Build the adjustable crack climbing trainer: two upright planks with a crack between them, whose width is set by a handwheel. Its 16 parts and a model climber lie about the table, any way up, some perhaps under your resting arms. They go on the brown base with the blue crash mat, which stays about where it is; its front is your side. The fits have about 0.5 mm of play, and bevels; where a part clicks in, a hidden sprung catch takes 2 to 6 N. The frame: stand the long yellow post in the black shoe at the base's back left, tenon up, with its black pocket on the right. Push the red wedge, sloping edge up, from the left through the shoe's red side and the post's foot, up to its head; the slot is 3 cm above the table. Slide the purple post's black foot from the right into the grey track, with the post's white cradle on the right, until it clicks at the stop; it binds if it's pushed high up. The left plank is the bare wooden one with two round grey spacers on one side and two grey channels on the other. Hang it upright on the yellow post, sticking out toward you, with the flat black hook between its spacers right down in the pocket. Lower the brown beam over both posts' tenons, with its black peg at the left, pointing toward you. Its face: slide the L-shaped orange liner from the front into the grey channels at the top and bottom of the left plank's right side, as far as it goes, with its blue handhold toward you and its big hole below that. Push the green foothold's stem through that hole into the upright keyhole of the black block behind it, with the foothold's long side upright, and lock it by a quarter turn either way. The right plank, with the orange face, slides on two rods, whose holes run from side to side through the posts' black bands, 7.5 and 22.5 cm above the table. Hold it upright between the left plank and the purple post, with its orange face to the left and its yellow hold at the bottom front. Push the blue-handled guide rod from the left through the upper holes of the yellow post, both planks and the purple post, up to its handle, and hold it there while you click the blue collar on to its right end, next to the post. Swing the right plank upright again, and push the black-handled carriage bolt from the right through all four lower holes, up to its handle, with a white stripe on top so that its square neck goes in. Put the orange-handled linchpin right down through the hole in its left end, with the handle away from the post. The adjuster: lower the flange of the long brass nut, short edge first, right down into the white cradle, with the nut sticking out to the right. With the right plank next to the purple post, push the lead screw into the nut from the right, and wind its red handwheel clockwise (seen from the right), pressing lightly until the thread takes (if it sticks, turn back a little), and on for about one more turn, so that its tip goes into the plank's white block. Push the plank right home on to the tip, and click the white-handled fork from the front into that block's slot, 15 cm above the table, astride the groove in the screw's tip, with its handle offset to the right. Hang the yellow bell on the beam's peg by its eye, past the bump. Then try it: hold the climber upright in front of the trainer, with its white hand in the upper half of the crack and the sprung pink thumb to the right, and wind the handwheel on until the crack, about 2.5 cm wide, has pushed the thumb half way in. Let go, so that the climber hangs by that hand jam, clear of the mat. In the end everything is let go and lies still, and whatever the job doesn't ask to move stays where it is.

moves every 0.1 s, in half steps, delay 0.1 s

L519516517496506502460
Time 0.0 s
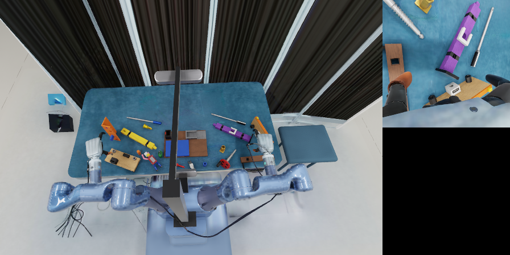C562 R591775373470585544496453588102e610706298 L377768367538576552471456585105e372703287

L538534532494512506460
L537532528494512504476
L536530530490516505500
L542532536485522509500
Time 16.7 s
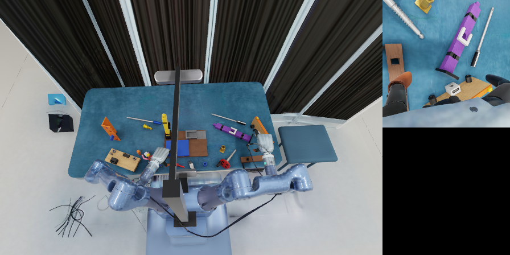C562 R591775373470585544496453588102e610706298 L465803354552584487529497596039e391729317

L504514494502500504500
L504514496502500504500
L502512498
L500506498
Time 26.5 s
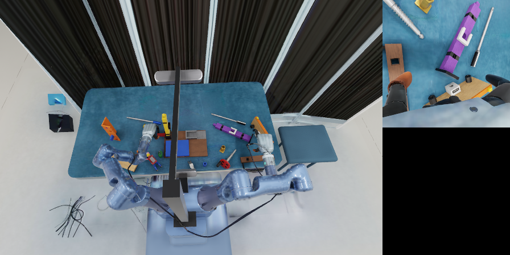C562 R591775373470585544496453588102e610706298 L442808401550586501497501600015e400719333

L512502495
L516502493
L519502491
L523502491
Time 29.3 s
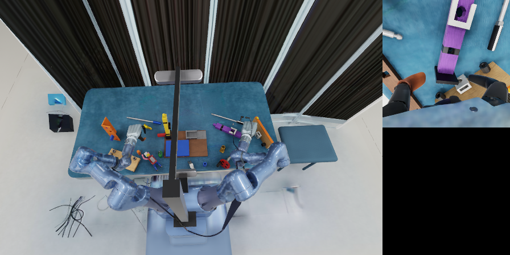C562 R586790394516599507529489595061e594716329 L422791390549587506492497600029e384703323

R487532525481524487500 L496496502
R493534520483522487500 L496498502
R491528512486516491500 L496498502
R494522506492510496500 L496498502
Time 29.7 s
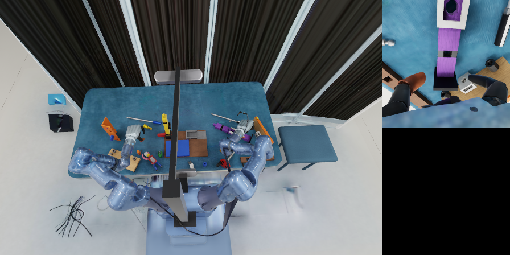C562 R584796399525597492542497591061e583721338 L422791391549587506493497600029e384702322

R500520502494506498500 L496500502
R502518500494504498500
R500516502
R498516502498504498500
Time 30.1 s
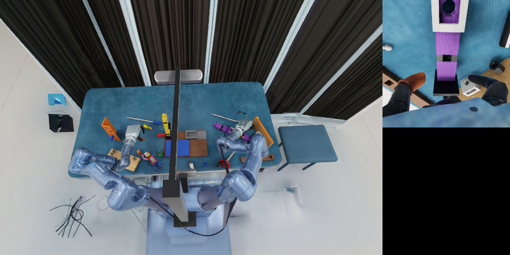C562 R585799399526596488545499589061e579723340 L422791391548587507492496600029e384702322

R500516500496504498500
R498514500
R500512500498502498500
R498508500
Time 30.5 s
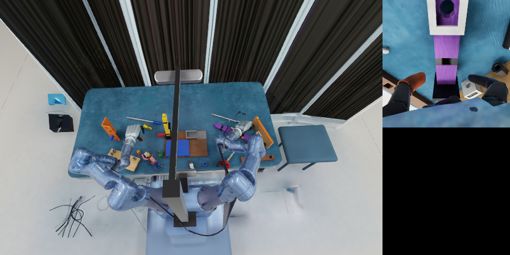C562 R585802399527595486547499588061e577725341 L422791391548587507492496600029e384702322

R498504500
hold
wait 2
R504516498
R508532496
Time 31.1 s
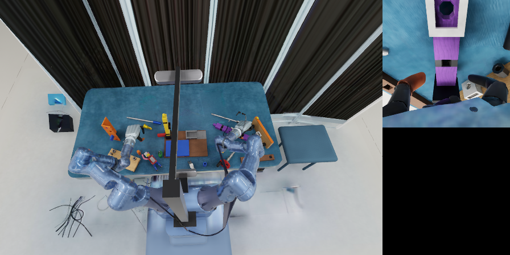C562 R586803399528595486547499588060e576726341 L422791391548587507492496600029e384702322

R508536492
R508530494
R506524496
R504520496
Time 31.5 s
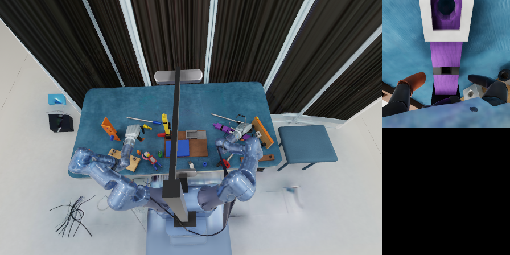C562 R587809398528595485548500588060e575729339 L422791391548587507492496600029e384702322

R502510498500500500460
R502504498500500500460
R500500500500500500471
R500500500500500500470
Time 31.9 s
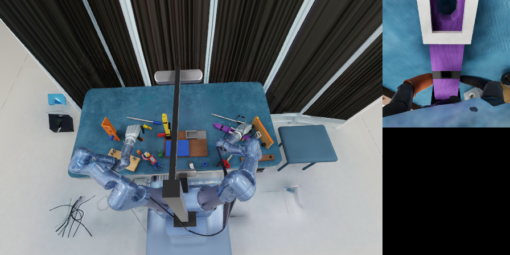C562 R587811398528595485547500588035e575730339 L422791391548587507492496600029e384702322

R500500500500500500470
R500492500
R500486500
R504470500
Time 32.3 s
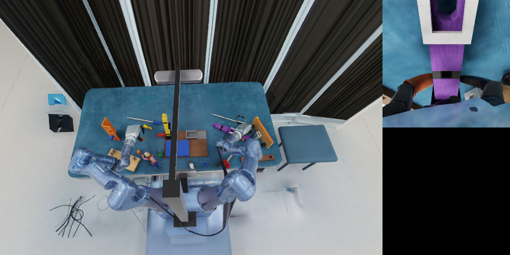C562 R587810398527595485547501588035e575729339 L422791391548587507492496600029e384702322

R506456502
R506468502
R504486502
R502496502
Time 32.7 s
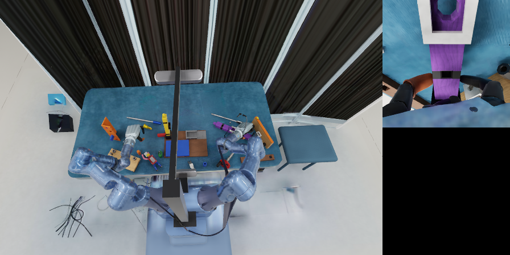C562 R587805398528595485547500588035e577727340 L422791391548587507492496600029e384702322

R502496502
R502496502
R502496502
R502496502
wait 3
R496482502502498506490
R492466502503496510490
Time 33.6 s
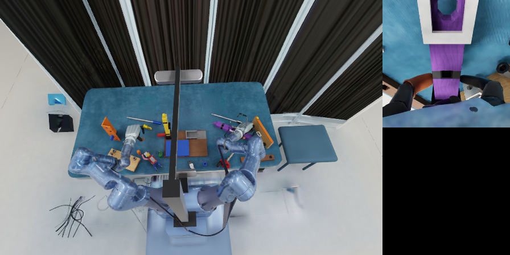C562 R587804398526595486546501589035e579724339 L422791391548587507492496600029e384702322

R486460503505496520490
R476464501506494532490
R468472504508492536490
R466482504508492534490
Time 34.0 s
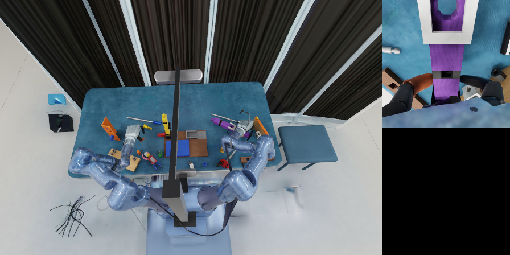C562 R582796399508599492542505591035e588717336 L422791391548587507492496600029e384702322

R460490504506490536490
R458492504508490536490
R458496504508490536490
R456500504506490536490
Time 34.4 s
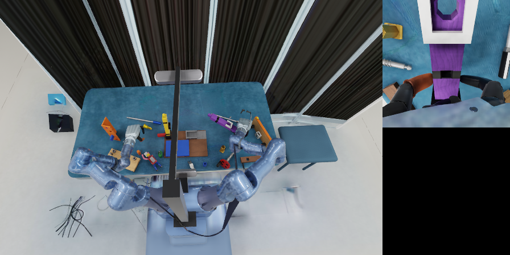C562 R573794400482598497534509594035e596713329 L422791391548587507492496600029e384702322

R454500505508490536490
R452500505508490536490
R450504503508488536490
R452504505508490534490
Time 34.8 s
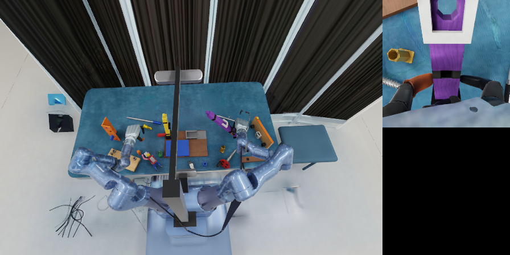C562 R563794401457590500525511596035e601714321 L422791391548587507492496600029e384702322

R450508503506490534490
R444508503508490536490
R444510503508490538490
R442510501508488538490
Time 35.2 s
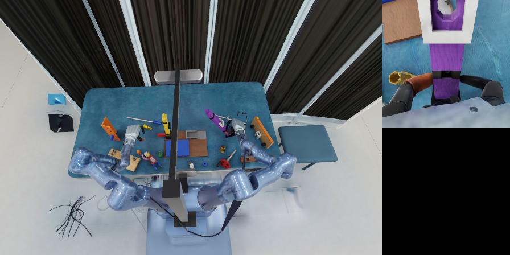C562 R553795402436577502516511598035e602721313 L422791391548587507492496600029e384702322

R440510501508488536490
R438512501506490536490
R434512500506490538490
R432510502508488538490
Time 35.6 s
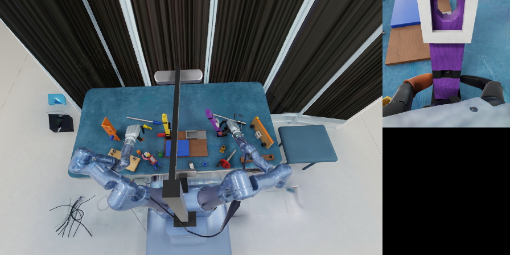C562 R542797403418558501507508599035e596735306 L422791391548587507492496600029e384702322

R428512500508488538490
R430510498508490536490
R448504497505494524490
R458500500503496520490
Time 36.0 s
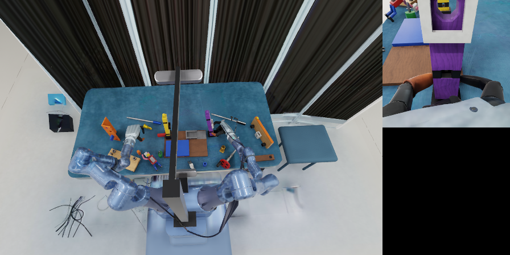C562 R530799403408539498499504600035e584749302 L422791391548587507492496600029e384702322

R462502502503496518490
R458502498503496518490
R464498498503496514490
R474496499501496510490
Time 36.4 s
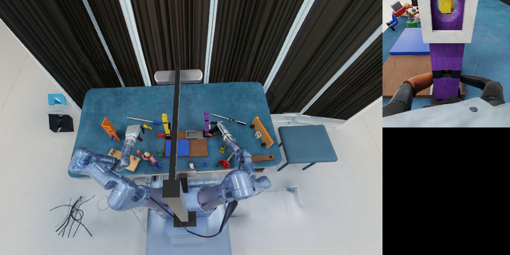C562 R525801404405531497497502600035e578754302 L422791391548587507492496600029e384702322

R478496499502498508490
R480496499502498506490
R478496499502498506490e496502506
R480496499502498506490
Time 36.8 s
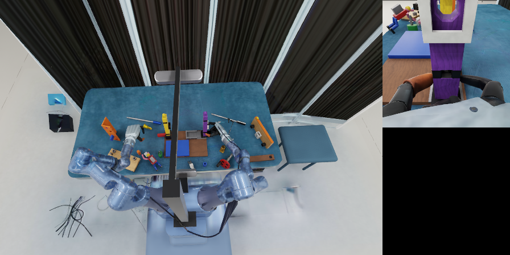C562 R522801404405529496496500600035e575755303 L422791391548587507492496600030e384702322

R480496499500500508490
R484498499
R486494499
R492496500
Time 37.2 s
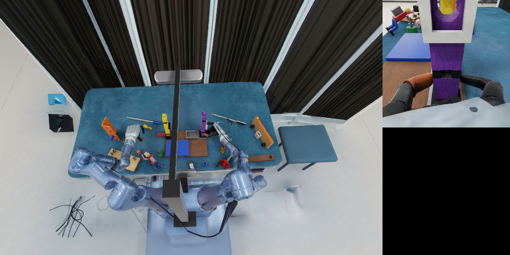C562 R520801404404527496496501600035e574755304 L422791391548587507492496600030e384702322

R494496498
R494494498
R494494500
R494494500
R494496498
hold
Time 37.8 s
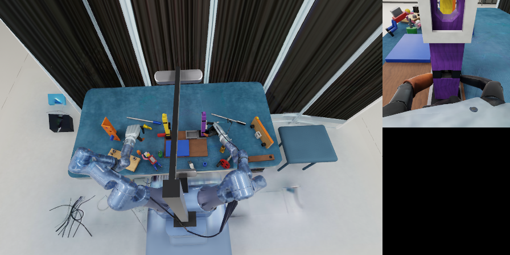C562 R519801404404527496496500600035e574756303 L422791391548587507492496600030e384702322

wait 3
R496502500
R494506500
R494508500498500502490
R494508500
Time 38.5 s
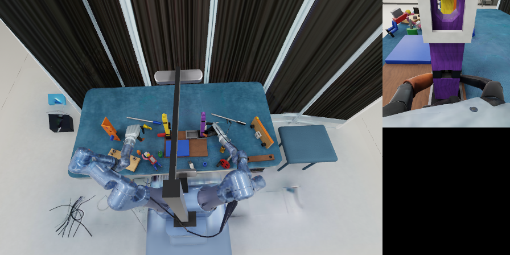C562 R518802403403525495496501600035e573756303 L422791391548587507492496600030e384702322

R492506500
R492506500
R492504500
R492504500
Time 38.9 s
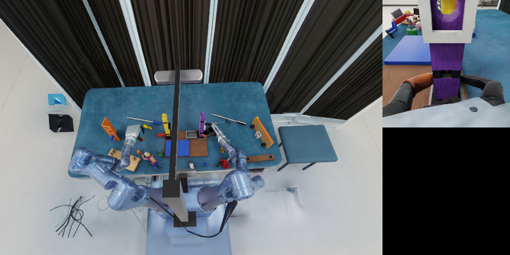C562 R516802403403525495496501600035e572757304 L422791391548587507492496600030e384702322

R492502502
R490502501
R488502499
R488500499e506496504
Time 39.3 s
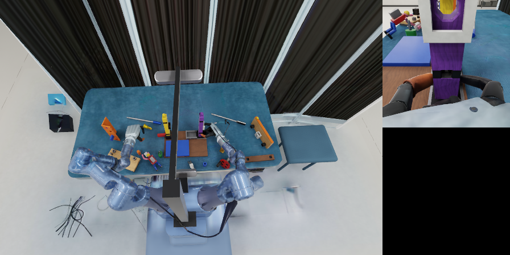C562 R515803403403525496496501600035e571757304 L422791391548587507492496600030e384702322

R486500497e508496504
R486500497
R484500497
R482500497
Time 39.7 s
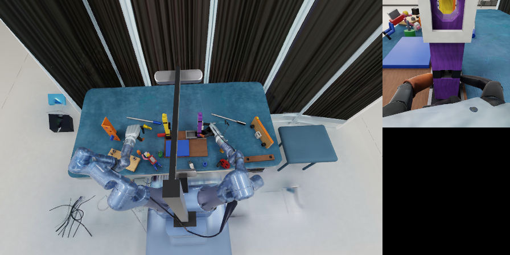C562 R513802403403525496496501600035e571757304 L422791391548587507492496600030e384702322

R482500497
R480500497
R480500497
R480500497
